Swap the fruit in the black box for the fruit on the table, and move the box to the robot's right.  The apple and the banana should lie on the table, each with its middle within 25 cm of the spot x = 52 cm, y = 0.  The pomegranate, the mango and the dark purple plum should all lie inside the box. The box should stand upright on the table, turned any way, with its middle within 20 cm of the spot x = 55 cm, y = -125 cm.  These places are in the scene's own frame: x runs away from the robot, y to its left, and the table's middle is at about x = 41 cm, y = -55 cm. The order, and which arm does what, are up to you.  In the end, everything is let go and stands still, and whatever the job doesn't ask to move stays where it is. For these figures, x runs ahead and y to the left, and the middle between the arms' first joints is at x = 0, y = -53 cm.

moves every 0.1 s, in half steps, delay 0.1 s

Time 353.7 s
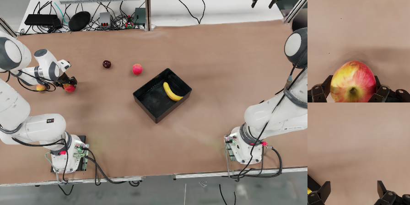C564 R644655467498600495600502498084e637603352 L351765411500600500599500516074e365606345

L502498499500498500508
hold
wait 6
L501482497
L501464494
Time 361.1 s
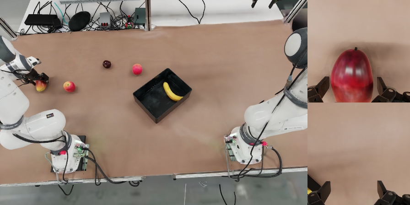C564 R644655467498600495600502498084e637603352 L296768420500600499598500517084e346618357

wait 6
L501498502500502500460
L501498502500502500460
L501498502500502500460
L500498500500500500460
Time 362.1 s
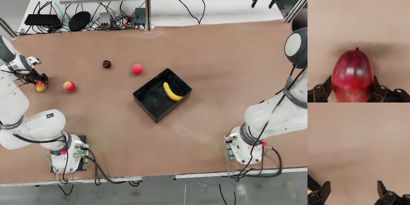C564 R644655467498600495600502498084e637603352 L296768421500600500599500517064e346618357

L500498500500500500460
L500498500500500500460
L500498500500500500460
hold
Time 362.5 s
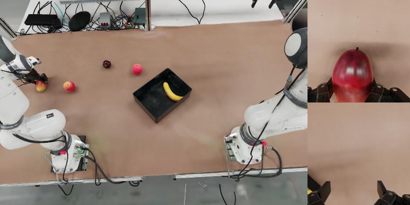C564 R644655467498600495600502498084e637603352 L296768421500600500599500517059e346618356

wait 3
L502480496
L504462492
L515422490
L528390484
L566372477
L602370469
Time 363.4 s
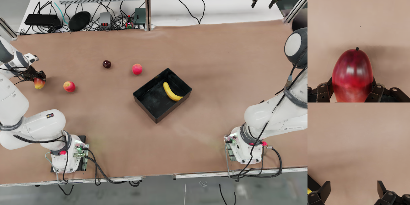C564 R644655467498600495600502498084e637603352 L297759422501600501599499517059e349614352

L647396461
L676422453
L690452446
L693470442
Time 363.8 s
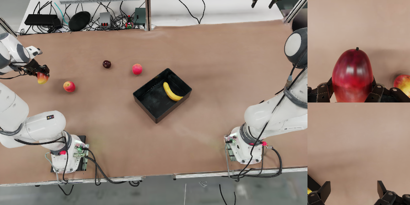C564 R644655467498600495600502498084e637603352 L316744421501600501599498516059e358605339

L688478443
L683480446
L679480451501496504490
L676480453501496504490
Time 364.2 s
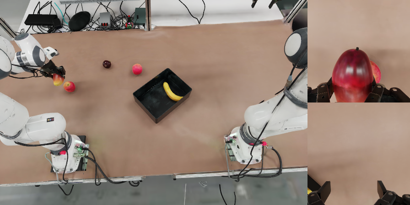C564 R644655467498600495600502498084e637603352 L346742415502600499599498516059e367600329

L676480456502496506490
L677480458503496505490
L677480458502496503490
L678480459502494503490
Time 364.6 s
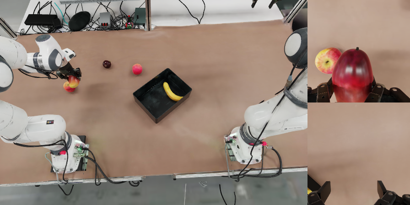C564 R644655467498600495600502498084e637603352 L374740410501600499599499516059e373598321

L679478458503494501490
L679478458501494502490
L679478458
L678478459
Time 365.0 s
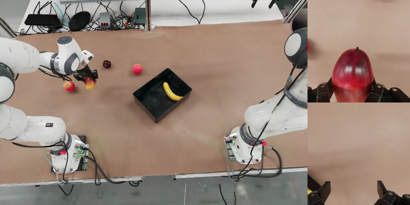C564 R644655467498600495600502498084e637603352 L401738405500600500599500516059e378598317

L679476465500494500490
L683478470499494498490
L687482473496494498490
L691490472494494499490
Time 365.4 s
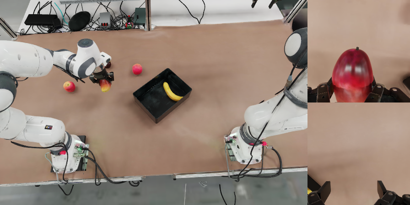C564 R644655467498600495600502498084e637603352 L428734399500600502599500517059e382598316

L693496475493494500490
L693500478494494502490
L694504480494496502490
L695506481494496502490
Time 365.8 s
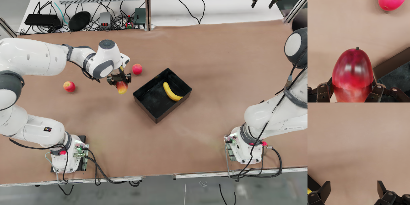C564 R644655467498600495600502498084e637603352 L455731394501600502598499518059e386599322

L693520483494496502490
L695530484494496502490
L675562488494496502490
L659590492495494503490
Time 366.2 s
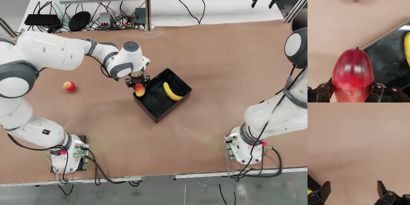C564 R644655467498600495600502498084e637603352 L483731389502600502598498518059e394605335

L613626503496494505490
L577650513496494505490
L544646519498496504490
L527634518
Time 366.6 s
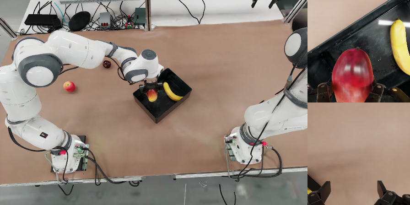C564 R644655467498600495600502498084e637603352 L498746387501600499598499518059e404615349

L517604515
L513580513504496502490
L511560509507496503490
L509548506507496503490
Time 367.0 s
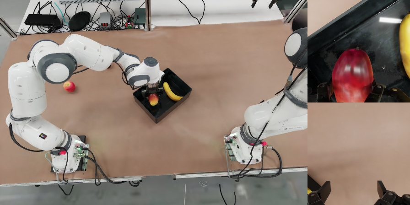C564 R644655467498600495600502498084e637603352 L500760388501600497598499519059e410623356

L505540504507498503490
L501538502507498503490
L502532503507498503490
L502528503505496504490
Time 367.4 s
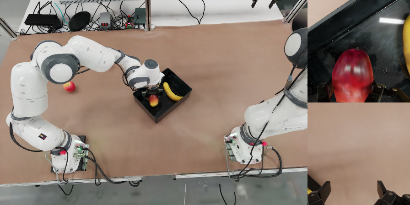C564 R644655467498600495600502498084e637603352 L500764388501600497598499519059e411625357

L501524502505496504490
L502522503504498502490
L502520503504498502490
L502520503504498502490
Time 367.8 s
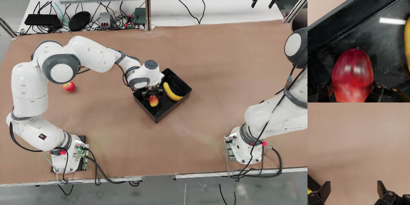C564 R644655467498600495600502498084e637603352 L500765388501600498598500519059e411626357

L504518502
L506514501
L506508501
L505502504
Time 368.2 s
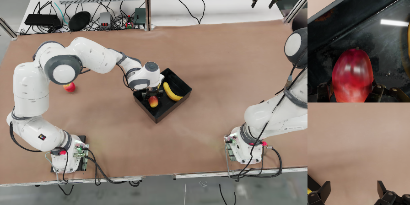C564 R644655467498600495600502498084e637603352 L500767388500600499598500520059e413627357

L502500503
hold
hold
hold
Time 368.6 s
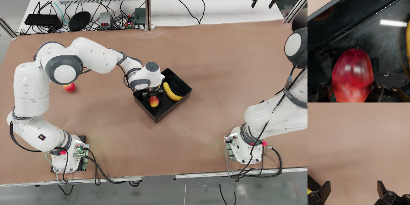C564 R644655467498600495600502498084e637603352 L500767389500600499598500520059e413627357

hold
L498498501500500500526
L498498501500500500526
L498500501500500500526
L498498501500500500518
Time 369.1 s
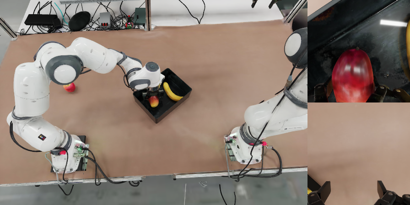C564 R644655467498600495600502498084e637603352 L500767389500600499598500520072e413627357

L499498498500500500507
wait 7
L495484496
L491468494
L501432497500490500500
L509400499500482500500
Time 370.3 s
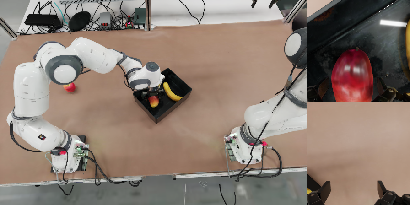C564 R644655467498600495600502498084e637603352 L501766389500600500598500520085e413627357

L538372510499466503488
L567358520498456504488
L598368528498448504485
L622386531497446502500
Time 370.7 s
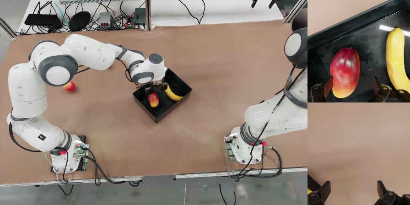C564 R644655467498600495600502498084e637603352 L507750392501600502593499536073e412623353

L623416525494454502500
L619444526493462500500
L596490520491474501500
L571524515491484501500
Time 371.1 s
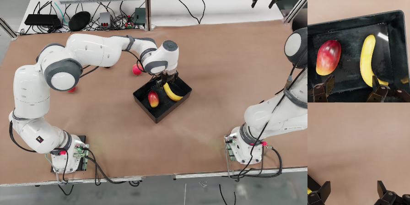C564 R644655467498600495600502498084e637603352 L523734397500600504583497556069e418626351

L542548505491490501500
L523556499491494501500
L511538495491496501500
L509518496494498499500
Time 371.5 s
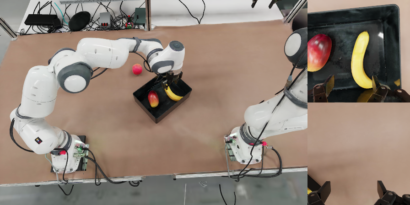C564 R644655467498600495600502498084e637603352 L529739399500600502580499560069e424633353

L511504498
L509498496
L508498494
L508498494
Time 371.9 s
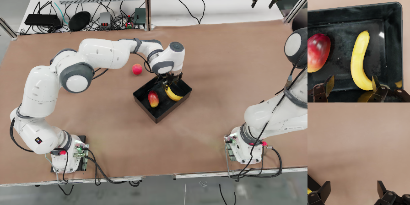C564 R644655467498600495600502498084e637603352 L529741399500600501580499560069e424634354

L508500494
L505500497
L503502498
hold
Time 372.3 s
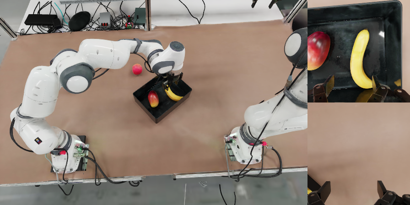C564 R644655467498600495600502498084e637603352 L530740398500600500579499561069e425634354

hold
hold
hold
hold
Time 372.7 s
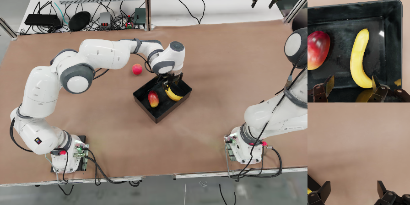C564 R644655467498600495600502498084e637603352 L530741398500600500579500561069e425635353

hold
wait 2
L499518503
L501536509499502503500
L502566511499504503500
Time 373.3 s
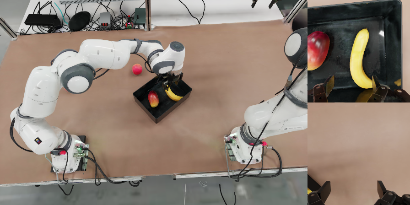C564 R644655467498600495600502498084e637603352 L530742398500600500580500560069e425636354

L506588513500508500500
L507598510502506499500
L508598509
L506582508
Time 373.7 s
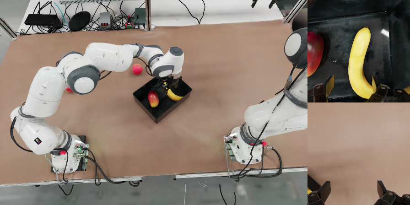C564 R644655467498600495600502498084e637603352 L530754399500600498581502558069e428641356

L507566510
L507546510506502501500
L505534511507502500500
L506526513507502500500
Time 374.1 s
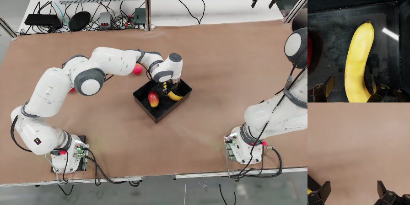C564 R644655467498600495600502498084e637603352 L530765398500600496581502558069e430647357

L503522512507502500500
L497510509507502500500
L492502506507502500500
L492496506507502500500
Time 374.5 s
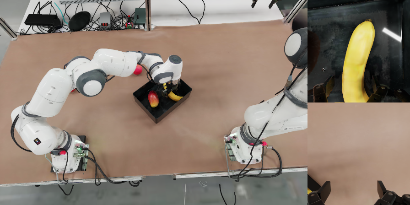C564 R644655467498600495600502498084e637603352 L530768399500600497581502558069e431649358

L492496506507502500500
L491496504507502500500
L491496504507502500500
L491496504506502501500
L488496503506502501500
L489496502
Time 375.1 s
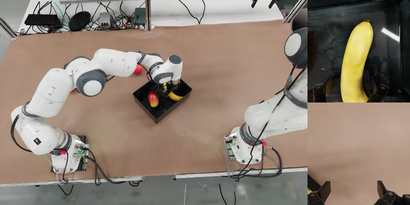C564 R644655467498600495600502498084e637603352 L531768399500600498582501558069e431649358

L490496500
L490494500
L492492498
L493492500
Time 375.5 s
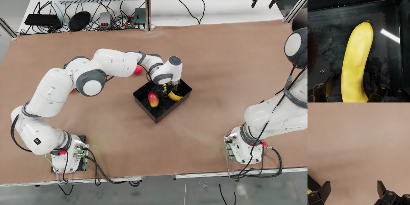C564 R644655467498600495600502498084e637603352 L530768399500600499582501557069e431648358

L496494501
hold
hold
L503502498
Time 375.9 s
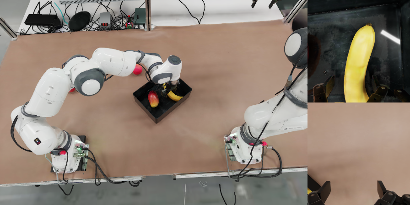C564 R644655467498600495600502498084e637603352 L529767399499600500582501558069e430647357

L503502498
L503502498
L504502499
L504502499
L504502499
L504502499
L504502499
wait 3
L501502502500500500460
L501502502500500500460
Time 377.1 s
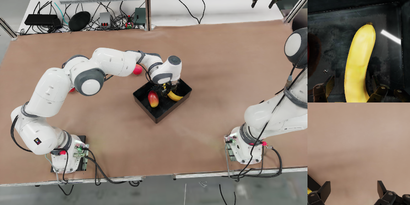C564 R644655467498600495600502498084e637603352 L529767399499600499582501558068e430647357

L503502501500500500460
L503502501500500500460
L503502501500500500463
L501502502500500500471
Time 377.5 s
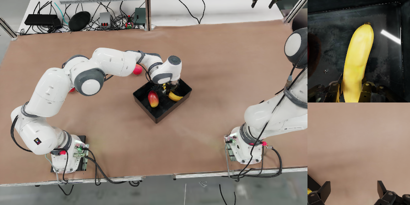C564 R644655467498600495600502498084e637603352 L529767399500600499582501558029e430647357

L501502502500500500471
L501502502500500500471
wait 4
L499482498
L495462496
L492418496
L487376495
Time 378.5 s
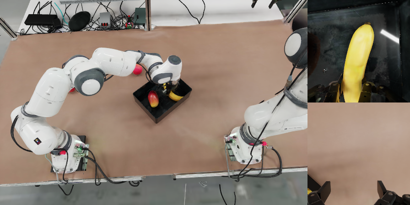C564 R644655467498600495600502498084e637603352 L530766399501600499582500558029e430646357

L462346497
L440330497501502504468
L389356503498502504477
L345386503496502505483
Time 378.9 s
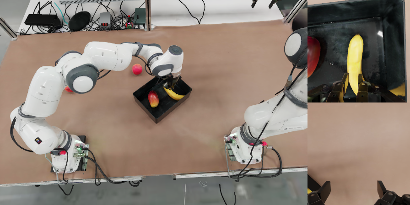C564 R644655467498600495600502498084e637603352 L530747402502600502581498558011e425638356

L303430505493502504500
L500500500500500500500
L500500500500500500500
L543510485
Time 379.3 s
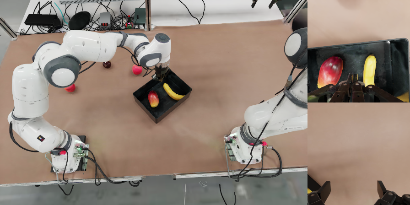C564 R644655467498600495600502498084e637603352 L513736408500600502581499559001e414625354

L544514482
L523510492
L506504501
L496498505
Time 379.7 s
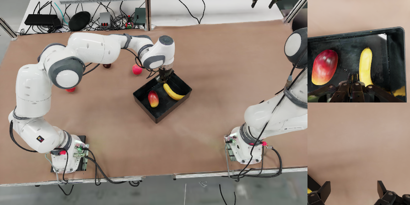C564 R644655467498600495600502498084e637603352 L519738405502600501582498558001e417628354

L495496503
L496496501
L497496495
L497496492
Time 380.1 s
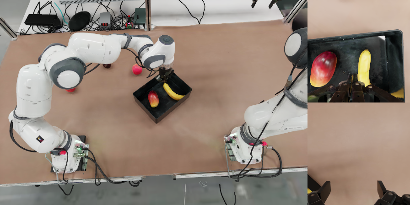C564 R644655467498600495600502498084e637603352 L519738407501600502581498558001e418628354

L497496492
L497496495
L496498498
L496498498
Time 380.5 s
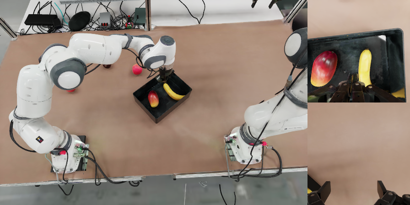C564 R644655467498600495600502498084e637603352 L519738406500600502582498558001e418628354

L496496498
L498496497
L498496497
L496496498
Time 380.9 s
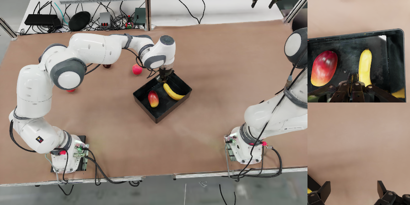C564 R644655467498600495600502498084e637603352 L519738406500600502581499558001e418628354

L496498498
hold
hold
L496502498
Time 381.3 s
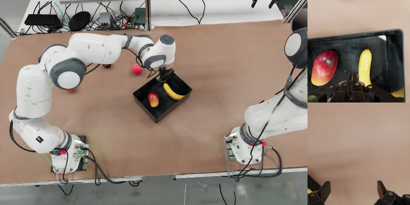C564 R644655467498600495600502498084e637603352 L519737406500600502581499559001e418628354

L496502498
L513506491500498500540
L528508484500496500540
L561518468498488501540
L592528457498480501540
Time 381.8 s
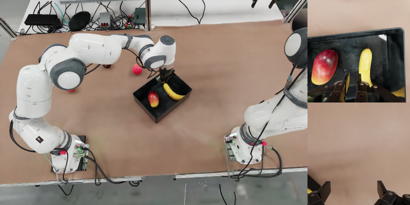C564 R644655467498600495600502498084e637603352 L519737405500600502581499559020e419628353

L607558462497476502540
L612590473496474501531
L589616493497478499519
L566630508497484499508
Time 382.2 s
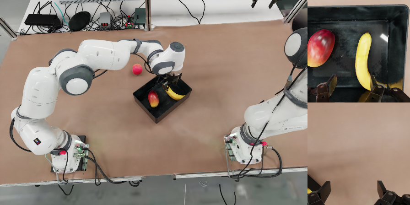C564 R644655467498600495600502498084e637603352 L530742397499600501574501567065e426634352

L544620519499490498500
L533602524499494496500
L529580521501494494500
L527566518502496496500
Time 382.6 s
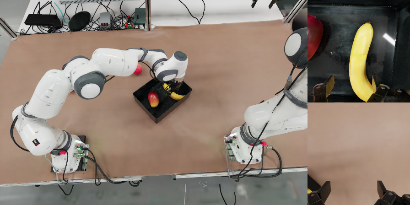C564 R644655467498600495600502498084e637603352 L534758396497600498571503570069e432645353

L525554515
L526550514
L525546512504498495500
L525546512505498497500
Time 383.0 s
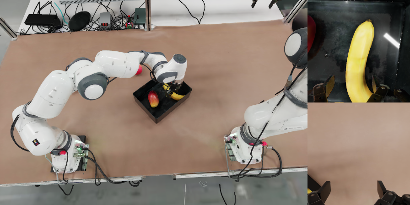C564 R644655467498600495600502498084e637603352 L534763397497600498571504571069e433649354

L523542513505498497500
L523540513
L518530509505498497500
L513522508
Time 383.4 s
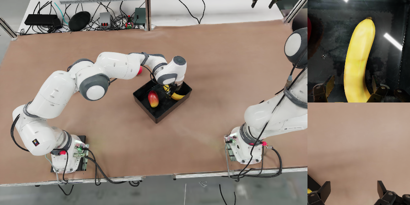C564 R644655467498600495600502498084e637603352 L534767397498600498571503571069e434651355

L513518508
L512516507
L510518508
L510518508
L510518508
L510518508
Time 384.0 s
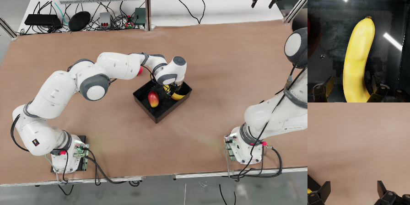C564 R644655467498600495600502498084e637603352 L534767397498600498570503571069e434651355

L509518506
L506516506
L505510504
L503504505
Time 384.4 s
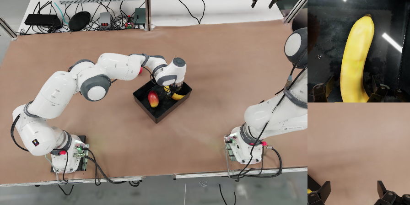C564 R644655467498600495600502498084e637603352 L535769397499600499570501572069e435652355

L503498505
L503494505
L503494505
L501496502
